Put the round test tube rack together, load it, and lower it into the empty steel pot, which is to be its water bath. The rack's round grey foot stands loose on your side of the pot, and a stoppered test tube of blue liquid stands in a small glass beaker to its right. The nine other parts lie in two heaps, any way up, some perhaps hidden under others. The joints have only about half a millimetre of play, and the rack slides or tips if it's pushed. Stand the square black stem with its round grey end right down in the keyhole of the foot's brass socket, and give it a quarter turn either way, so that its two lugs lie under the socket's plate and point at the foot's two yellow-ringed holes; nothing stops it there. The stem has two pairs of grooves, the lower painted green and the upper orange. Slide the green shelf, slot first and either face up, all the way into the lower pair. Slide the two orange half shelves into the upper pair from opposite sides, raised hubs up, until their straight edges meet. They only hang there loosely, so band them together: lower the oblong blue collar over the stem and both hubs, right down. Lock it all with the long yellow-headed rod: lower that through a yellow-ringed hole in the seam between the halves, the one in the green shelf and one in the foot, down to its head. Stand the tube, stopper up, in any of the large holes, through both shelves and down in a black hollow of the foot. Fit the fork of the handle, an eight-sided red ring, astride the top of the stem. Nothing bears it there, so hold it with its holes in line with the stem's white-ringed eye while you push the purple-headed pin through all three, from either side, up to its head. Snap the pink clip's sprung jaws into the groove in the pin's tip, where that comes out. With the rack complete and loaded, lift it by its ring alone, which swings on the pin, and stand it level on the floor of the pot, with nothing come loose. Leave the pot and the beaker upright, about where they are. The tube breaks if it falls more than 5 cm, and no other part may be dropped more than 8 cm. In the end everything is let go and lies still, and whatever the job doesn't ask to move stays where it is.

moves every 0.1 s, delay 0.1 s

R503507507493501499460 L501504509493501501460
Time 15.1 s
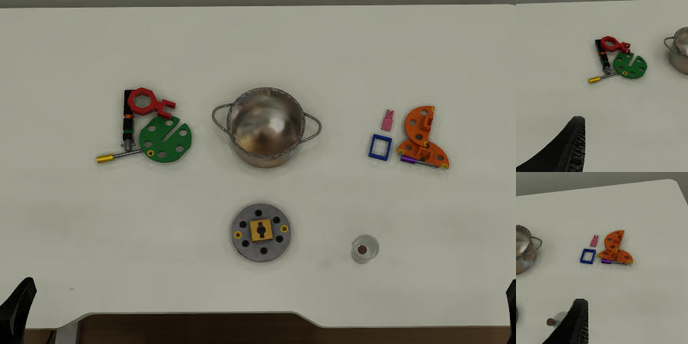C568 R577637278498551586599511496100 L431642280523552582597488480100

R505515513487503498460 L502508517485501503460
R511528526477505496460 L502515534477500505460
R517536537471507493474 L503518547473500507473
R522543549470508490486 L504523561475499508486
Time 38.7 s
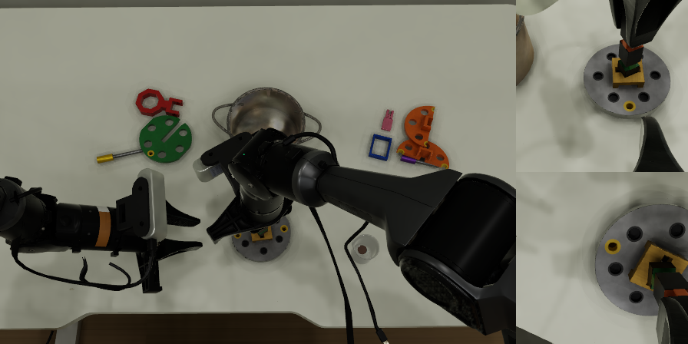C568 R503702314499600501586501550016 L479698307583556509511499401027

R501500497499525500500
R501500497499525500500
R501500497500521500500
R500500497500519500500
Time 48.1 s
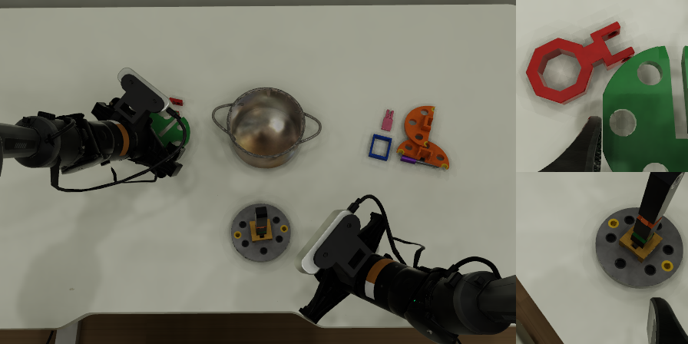C568 R519692300445571545563500577026 L461709349536582544575502434082

L537499454509534491500
L539500445509537490500
L536504441507535489500
L532507439505532489500
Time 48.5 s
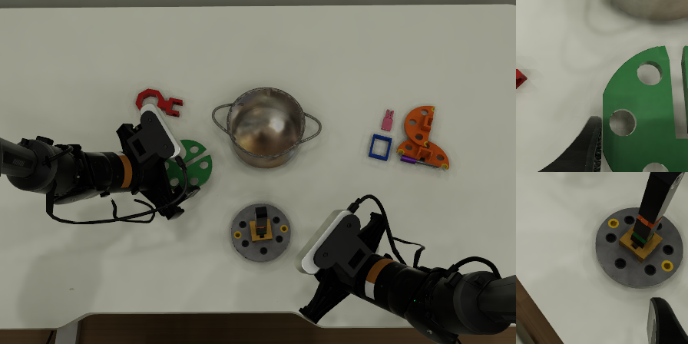C568 R519692300445571545563500577026 L471710335557575533548502413082

L526510444502526489500
L521510449501522490500
L518507462501516491500
L516505472501512493500
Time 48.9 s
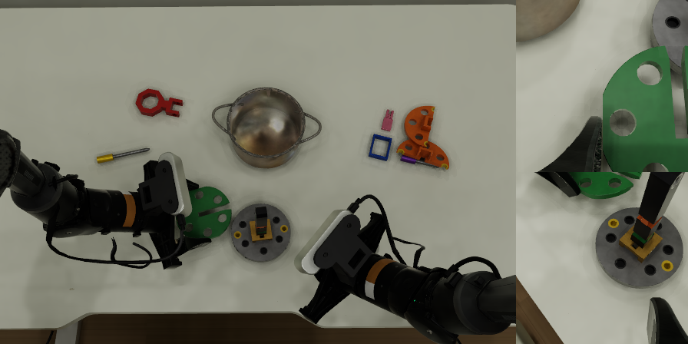C568 R519692300445571545563500577026 L479713317571569516522500403082

L516502484501507495500
L516501490500504496500
L515501496500502497500
L513501500
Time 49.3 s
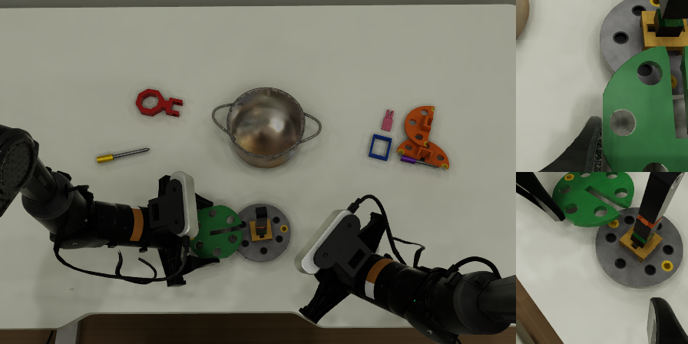C568 R519692300445571545563500577026 L483714312575566509513499401082

L509501502
L506500504
L504500504
L503500504
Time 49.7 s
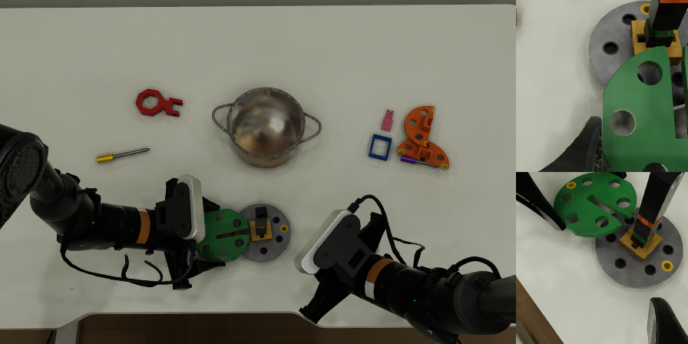C568 R519692300445571545563500577026 L485714311575565508512499401082

L503500504
L502500504
L502500503
L502500502
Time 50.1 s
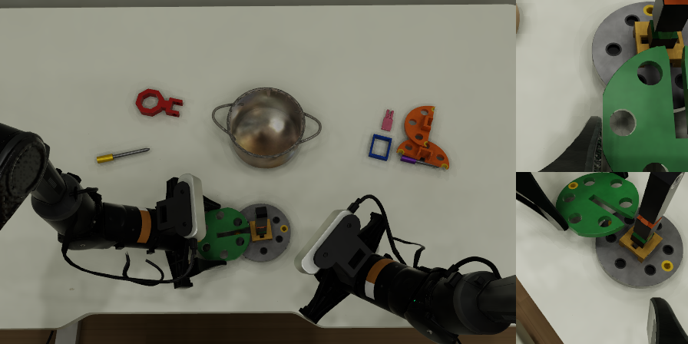C568 R519692300445571545563500577026 L486714311576565509512499401082

hold
hold
hold
hold
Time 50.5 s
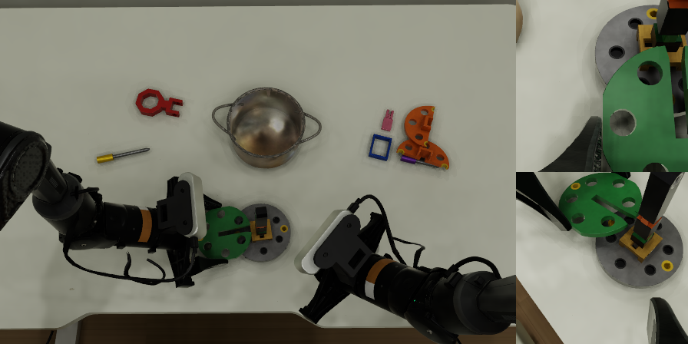C568 R519692300445571545563500577026 L486714312576564509513499401082

L501500500
L502499500
L503499501
L504499501500499500500
L503499501
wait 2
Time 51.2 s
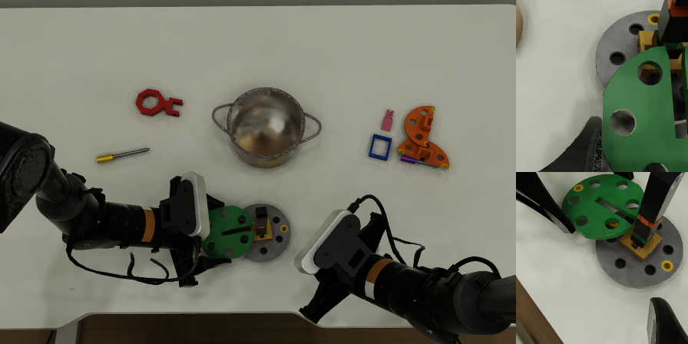C568 R519692300445571545563500577026 L487714312576564510514499401082

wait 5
L501500501
L502500501
L502501501
L502502501
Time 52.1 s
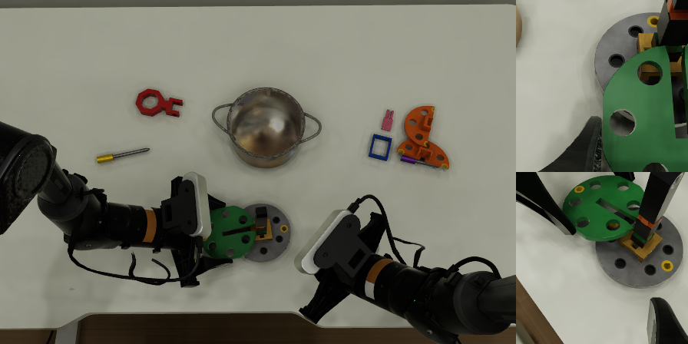C568 R519692300445571545563500577026 L488714312576564510514499401082

L501503501
L501504501
L501503500500500503500
L502502500500501504500
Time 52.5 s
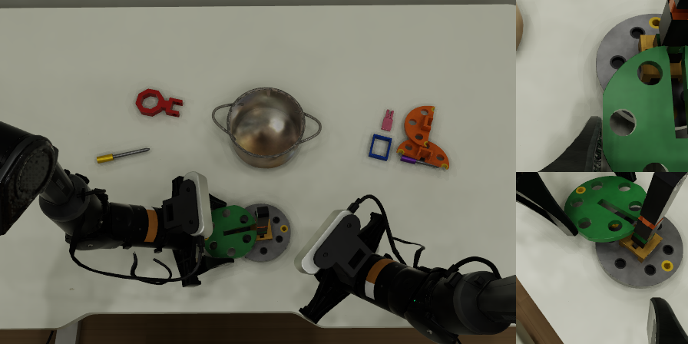C568 R519692300445571545563500577026 L488714312576564510514499401082

L501500500500501506500
L500498501499500507500
L500497501499500508500
L500497500499500509500
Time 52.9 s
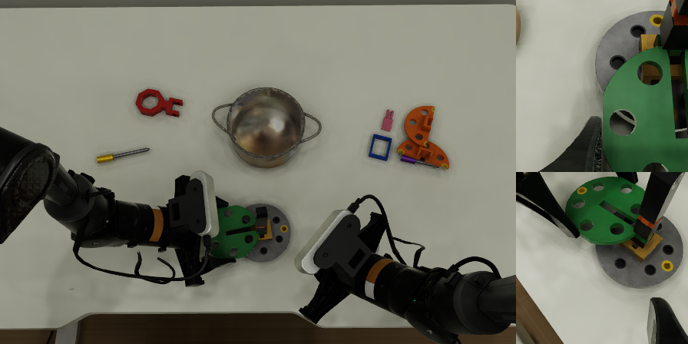C568 R519692300445571545563500577026 L489714312572568510515499401082

L500497500499501510500
L500497500498501510500
L500497500498501509500
L500497500499501508500
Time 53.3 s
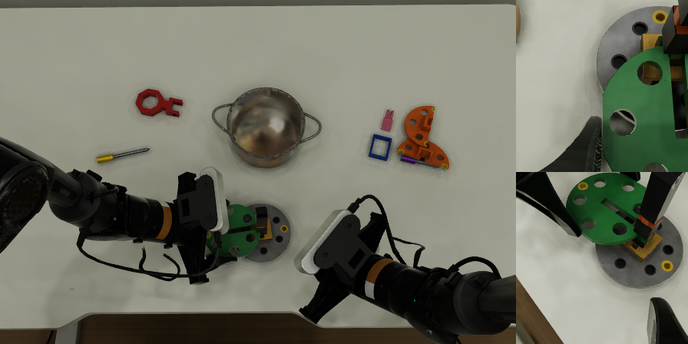C568 R519692300445571545563500577026 L489712312565575509515499401082

L500498500500501505500
hold
hold
hold
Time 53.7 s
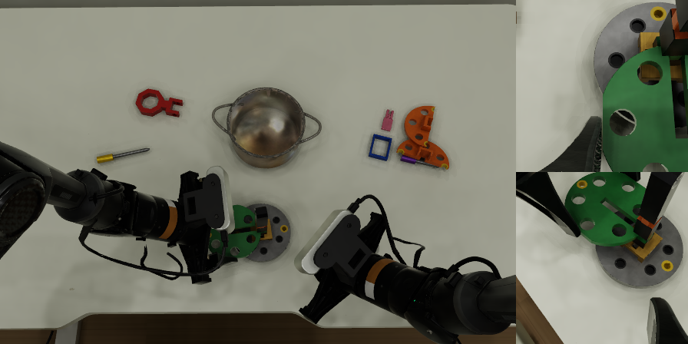C568 R519692300445571545563500577026 L489712312561579508515499401082

hold
hold
hold
hold
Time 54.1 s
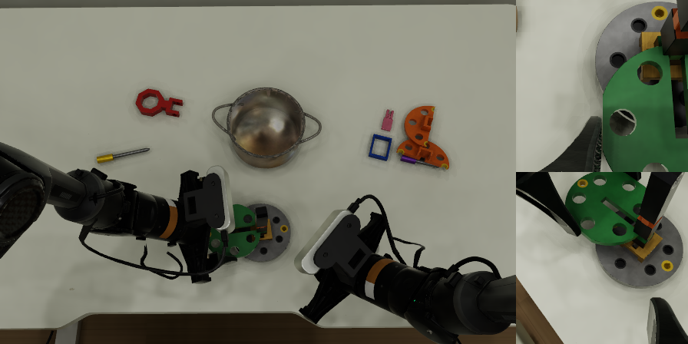C568 R519692300445571545563500577026 L489712312561579508514499401082

L503500501
L505500501
L508500501
L509501501
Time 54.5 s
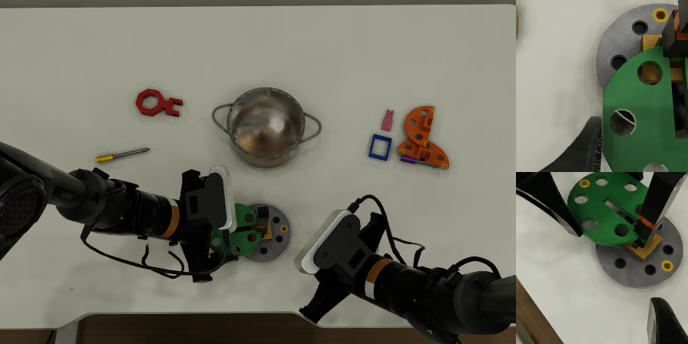C568 R519692300445571545563500577026 L490712312560579508514500401082

L508501501
L509501501
L510501501
L509501501
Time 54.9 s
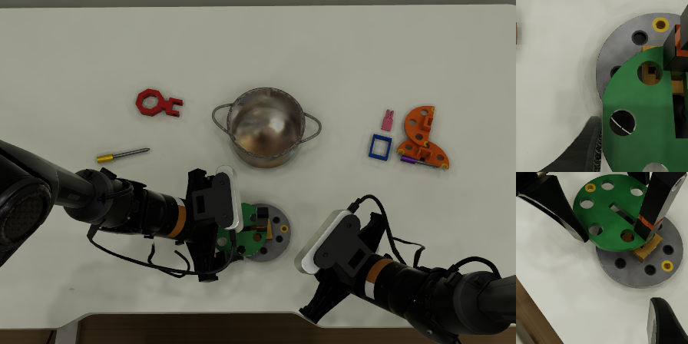C568 R519692300445571545563500577026 L492712313560579508513501401082

L509501501
L509501501
L508501501
L509501501
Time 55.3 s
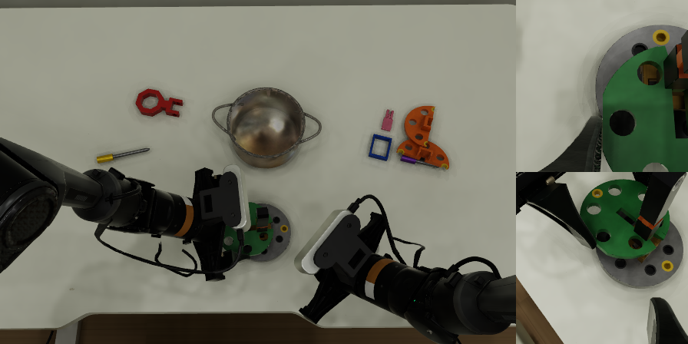C568 R519692300445571545563500577026 L494712313560579508513501401082

L509501501
L509501501
L509501501
L510501501
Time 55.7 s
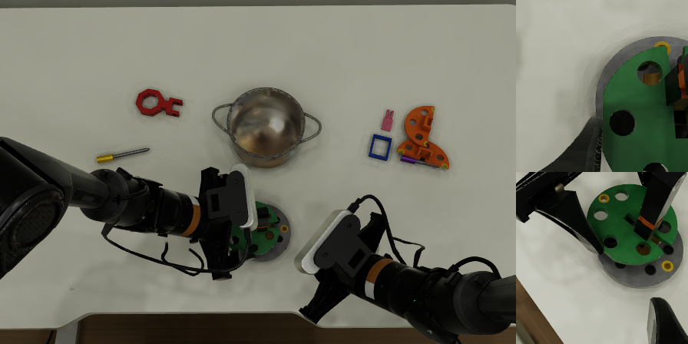C568 R519692300445571545563500577026 L497712313560579508513501401082

L508501501
L508501501
L508501501
L507501500
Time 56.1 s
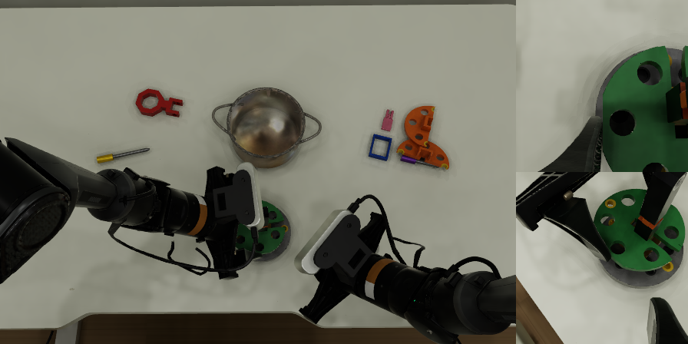C568 R519692300445571545563500577026 L499712313560579509514500401082

L505501500
L503501500
L502501500
hold
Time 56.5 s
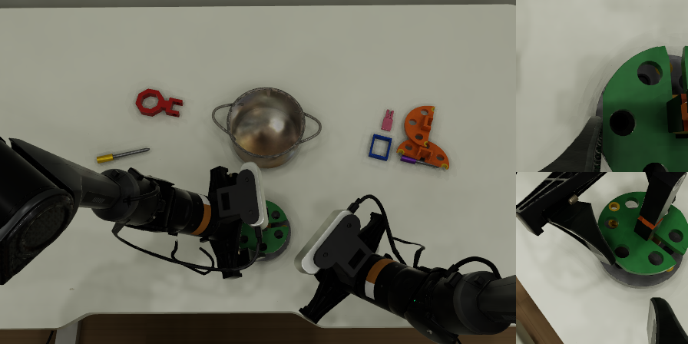C568 R519692300445571545563500577026 L500712314560579509514500401082

hold
hold
hold
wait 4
L500500499500501500514
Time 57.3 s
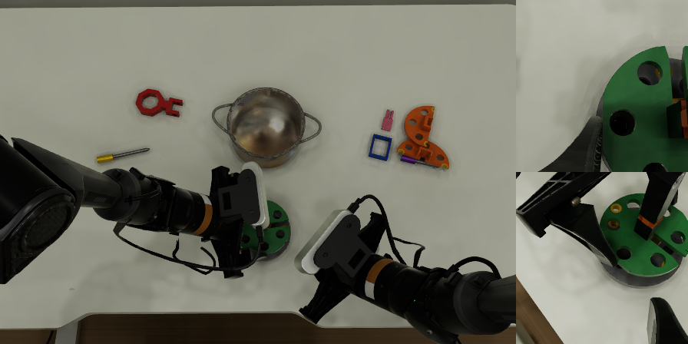C568 R519692300445571545563500577026 L500712314561579508514500401082

L499500499500501500510
L499500500500501500505
hold
hold
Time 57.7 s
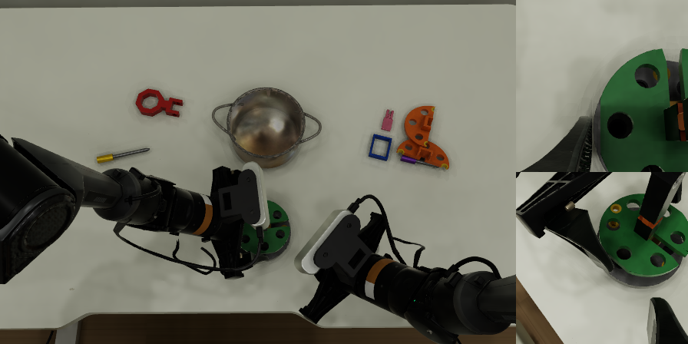C568 R519692300445571545563500577026 L501712313561579508513500401093

hold
L497498501
L494495500
L490489499500499501500
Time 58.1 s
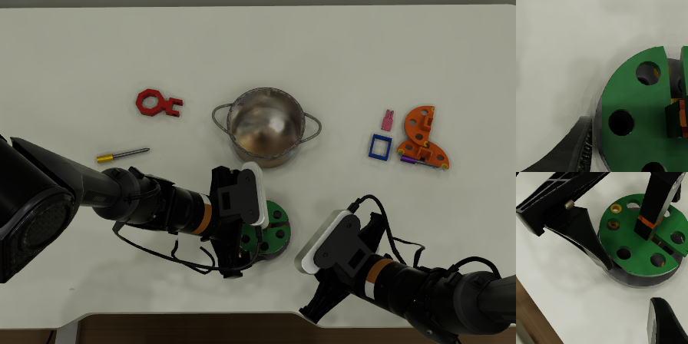C568 R519692300445571545563500577026 L500712314561579508513500401092

L486483498
R501502509496506501514 L477480494500500498500
R502505518493512501514 L469479491500501495500
R505509533487522502508 L463478486500503489500
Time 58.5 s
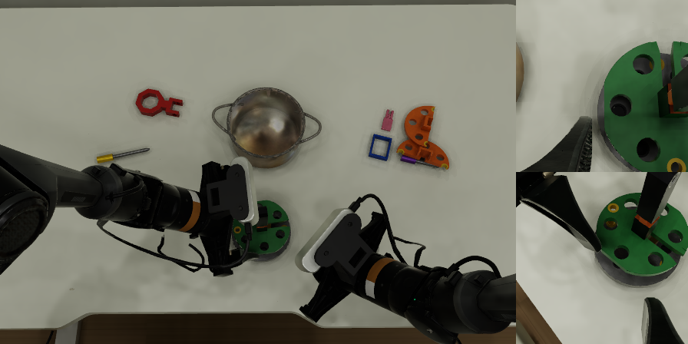C568 R520693301446571545566502575035 L496706313562578508513500401092

R506511543482529502500 L462477483501505484500
R510513552478537504500 L465476481503506481500
R514514556476541504500 L469474480504505480500
R519513555476544505500 L479477484505504484500
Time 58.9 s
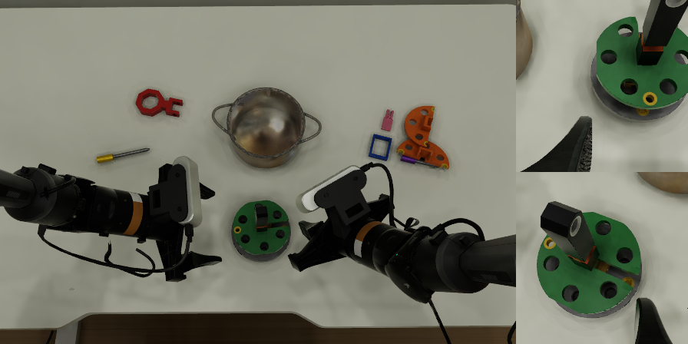C568 R523697315459578547586516549039 L483700310575566506512496401092

R523512553476545506500 L487481487504503488500
R527510550477546507500 L494489491503502494500
R529509548477546507500 L498494494502501497500
R532507544478546507500 L500497495
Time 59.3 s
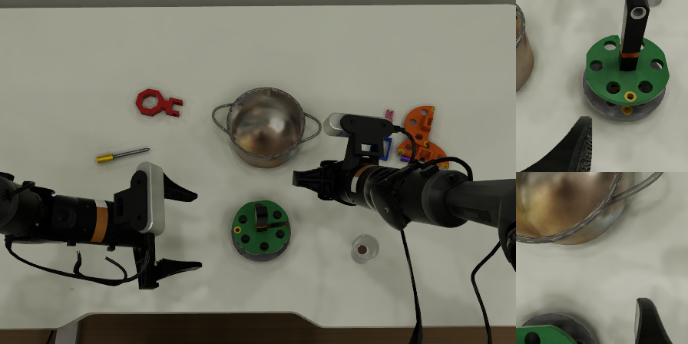C568 R531701333476588542596528495039 L479694307583556507510498400092

R535505541479547506500 L500498496
R538503537480547506500 L500499497
R540501535481547506500 L500499497
R542499530481546506500 L500499497
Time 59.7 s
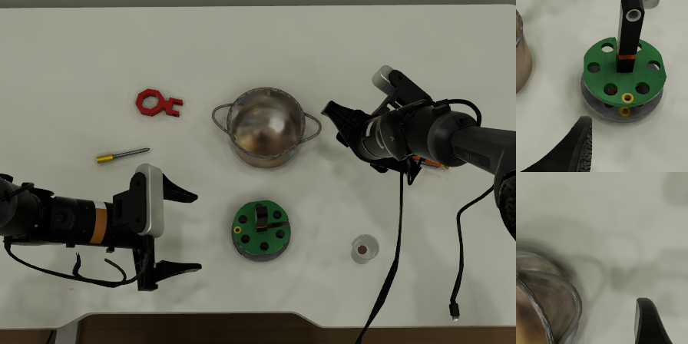C568 R543704346489594531576528441039 L479694307583556506509498400092

R543497527481547506500
R543495522481547506500
R543494519482548506500
R542492514482546506500
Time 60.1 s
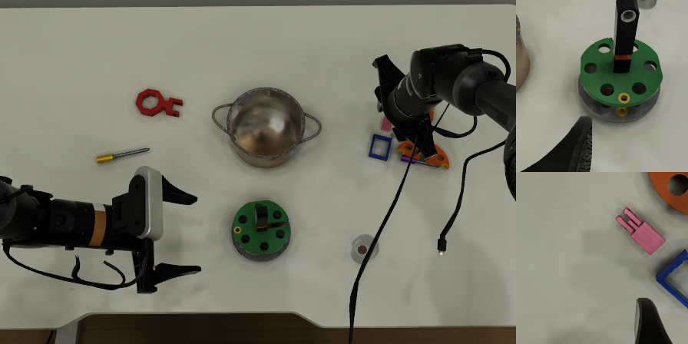C568 R558703356495598517533517407039 L479694306583555506509499400092

R540491511483545506500
R534492506484538505500
R529493504486533505500
R519499501490523504500
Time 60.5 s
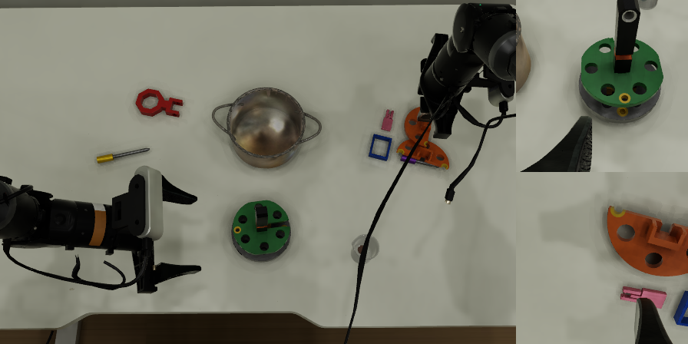C568 R571702360494600503485502401039 L479694306583555507509499400092

R511503499493516503500
R503507498496509501500
R499509498497504501500
R498505499
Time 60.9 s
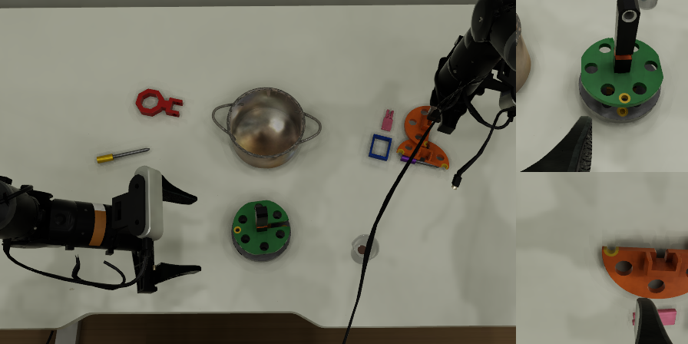C568 R575704359491600497468495405039 L479694306583555507509499400092

R498501501
R499497502
R499496502
R499496502
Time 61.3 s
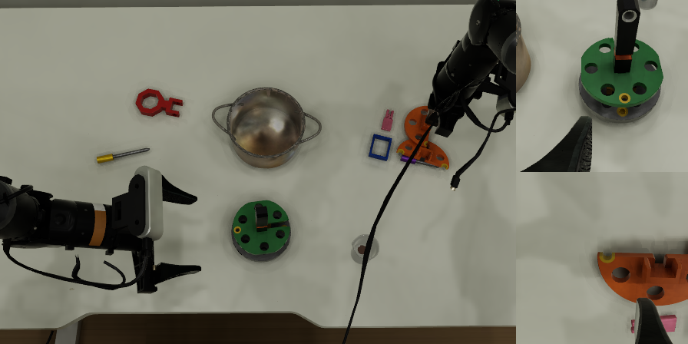C568 R575706359491599496468493406039 L479694306583555507509499400092

R499496502
R499497501
R499498499
R499499498
hold
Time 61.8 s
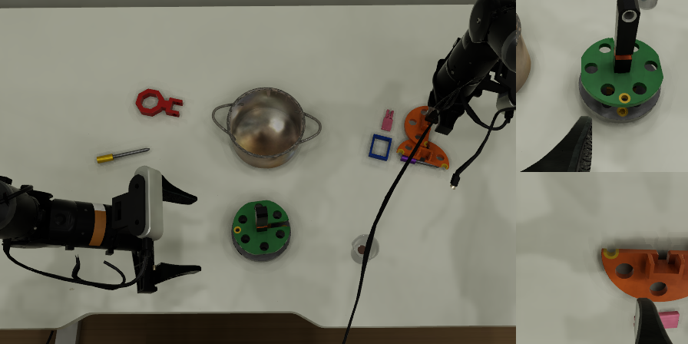C568 R575705360491599496468494406039 L479694306583555507509499400092

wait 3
R500505500
R500511499
R500518499500500499500
R500525498
R499527497
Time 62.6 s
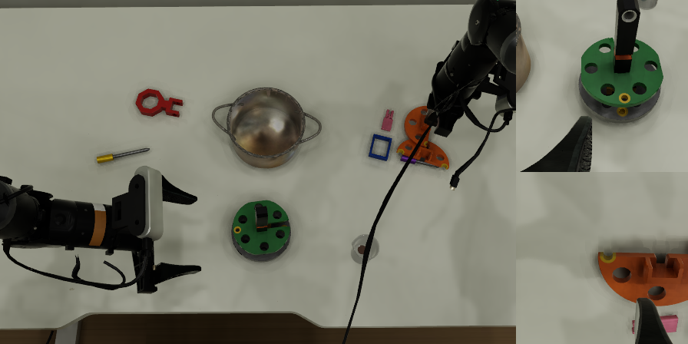C568 R575707359491599495467493406039 L479694306583555507509499400092

R499526498
R499521499
R498517499
R499512498
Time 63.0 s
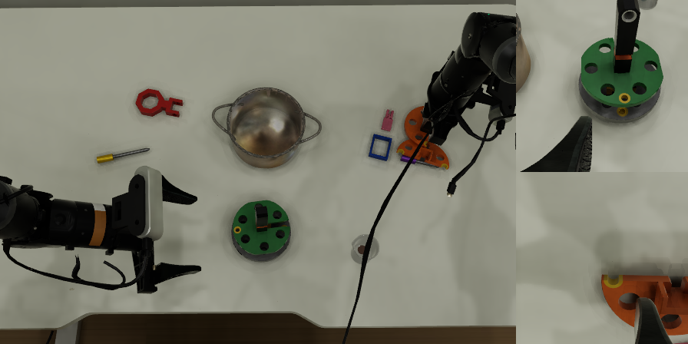C568 R575714359491600496467493406039 L479694306583555507509499400092

R499508498
R499506499
R498505499
R498505499499500500495
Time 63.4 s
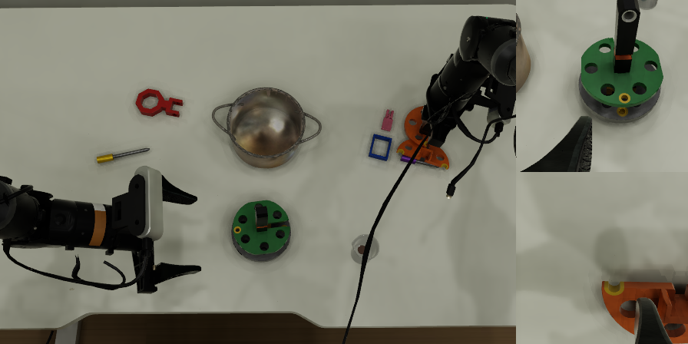C568 R575715359491600496467493406039 L479694306583555507509499400092

R499504499499500500495
R500503499500500500492
R500500500500500500492
R500499500500500500492
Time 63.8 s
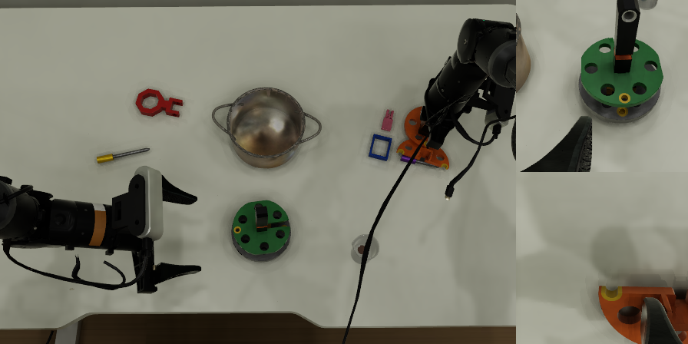C568 R575716358491600495467493406031 L479694306583555507509499400092

R500499500500500500492
R500499500500500500492
R500499500500500500492
R500499500500500500495
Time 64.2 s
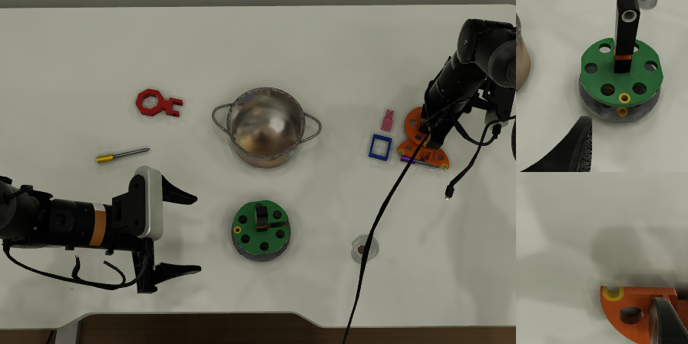C568 R575716359491600496467493406024 L479694306583555507509499400092

R500499500500500500495
R500497500500500500506
R500494500
R500489500
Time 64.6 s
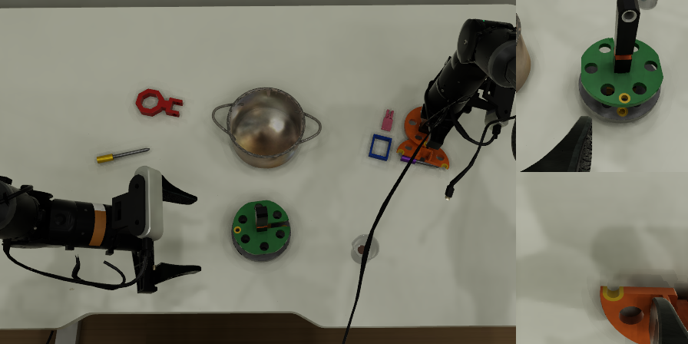C568 R575716359491600496467493406024 L479694306583555507509499400092

R500483500
R500477500
R501474501
R501474501
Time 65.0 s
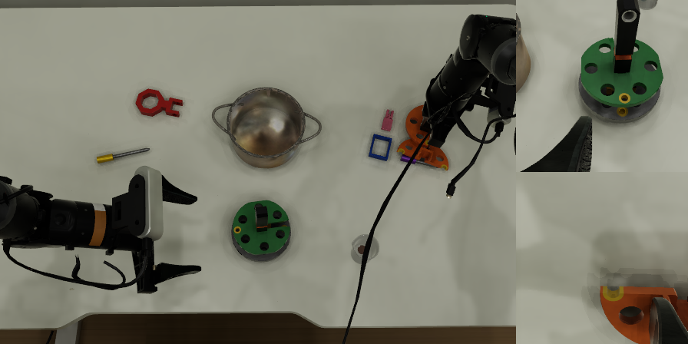C568 R575713358491599495467492406024 L479694306583555507509499400092

R501476502
R501482503
R501488503
R502491503
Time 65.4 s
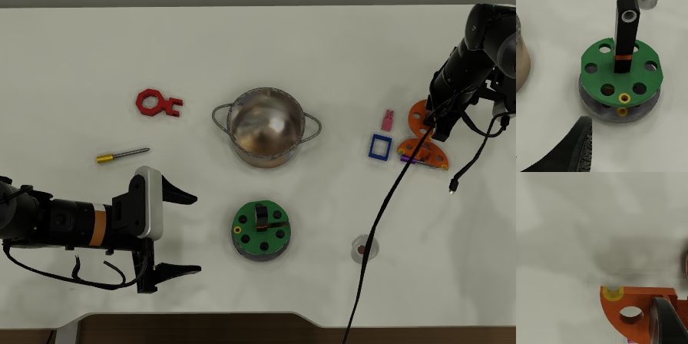C568 R575708358491599494467491406024 L479694306583555507509499400092

R502492503
R502493503
R501493503
R501494503
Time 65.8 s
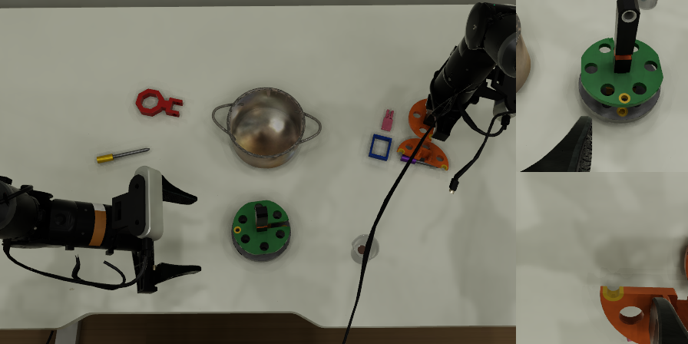C568 R575707358491599494467491406024 L479694306583555507509499400092

R501496502
R501498501
hold
hold
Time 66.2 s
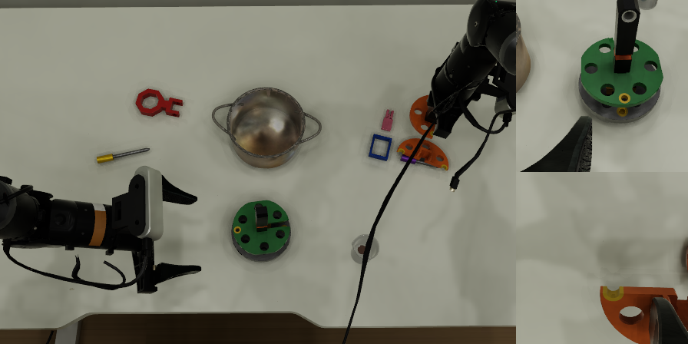C568 R575706358491599495467493406024 L479694306583555507509499400092

hold
R507499494502494500500
R513498487504487502500
R524500473507476503500
R533502464510470504500
R536507451511465503500
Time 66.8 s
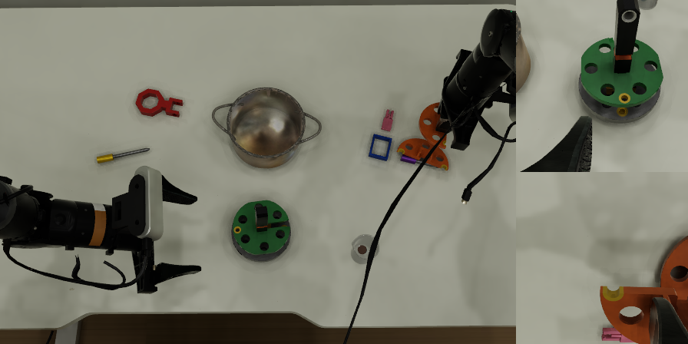C568 R579705352490599497483495402024 L479694306583555507509499400092

R535511443511463502500
R529515440508466501500
R523518441506470500500
R516518449504477500500
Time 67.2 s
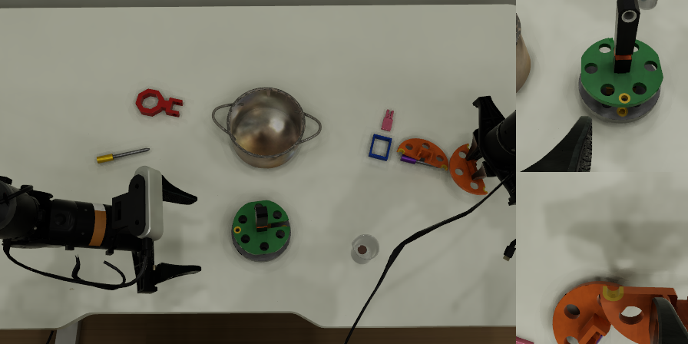C568 R589707333486599501521504402024 L479694306583555507509499400092

R512516456503482500500
R508516469502488499500
R506516478502492499500
R504517488501495499500
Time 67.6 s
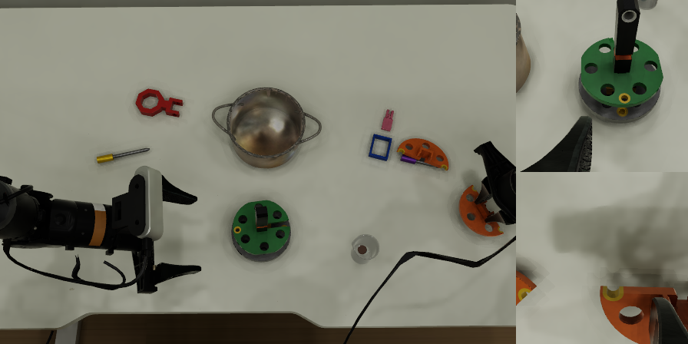C568 R592712319485599500541506409024 L479694306583555507509499400092

R503518493
R501518495
R501517494
R501513494
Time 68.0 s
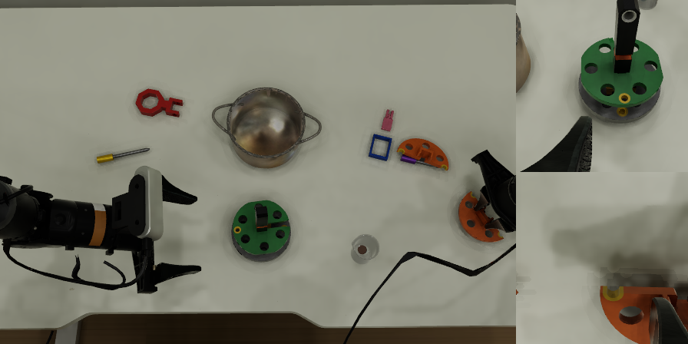C568 R592715318486599502544508411024 L479694306583555507509499400092

R500509494
R501508494499501500514
R501507494499501500512
R501507494499501500507
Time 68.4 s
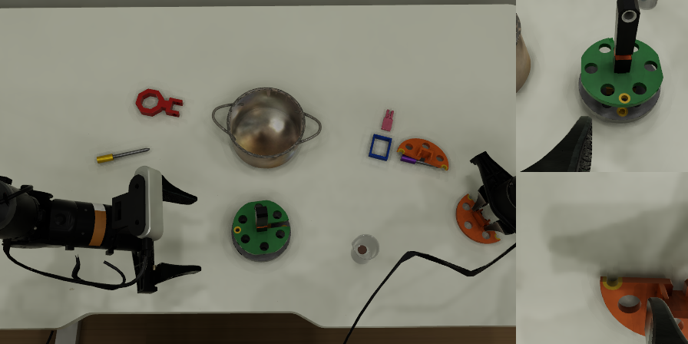C568 R592716318486599502544508411032 L479694306583555507509499400092

R500507493
R500506494
R500504497
R502497499
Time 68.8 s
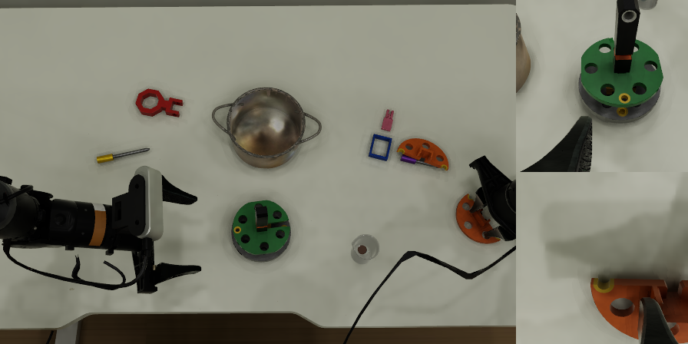C568 R592717317486599501544507410035 L479694306583555507509499400092

R502491500
R503483499
R504476500
R503475500
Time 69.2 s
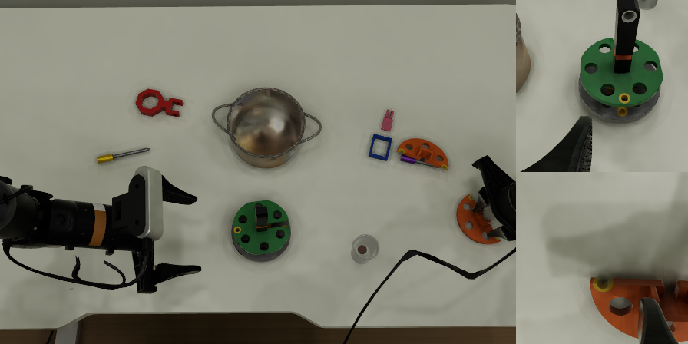C568 R593716317486599502543508410035 L479694306583555507509499400092

R502478500
R502484501
R501489502
R501492503
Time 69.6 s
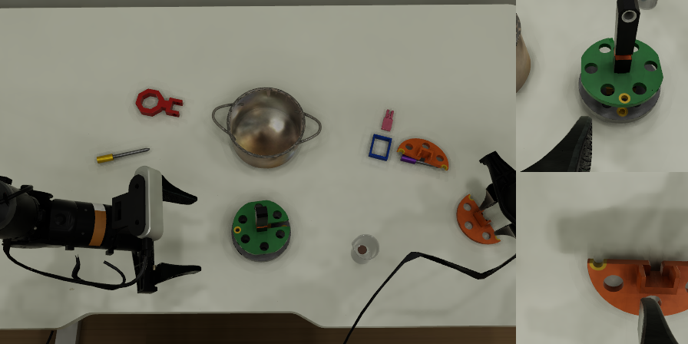C568 R594711316486599501543507410035 L479694306583555507509499400092

R501493504
R501494504
R501494504
R501495503
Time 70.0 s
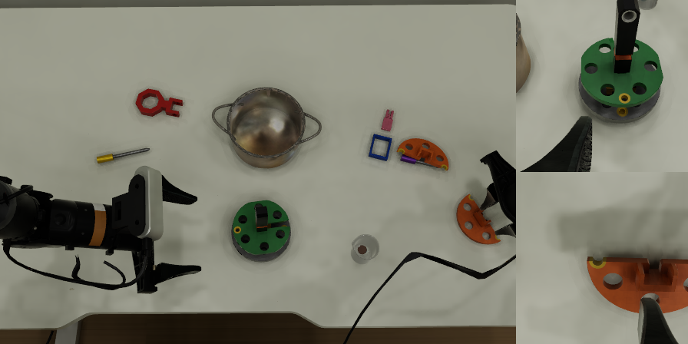C568 R594710316486599501543507410035 L479694306583555507509499400092

R501497502
R500498501
hold
hold
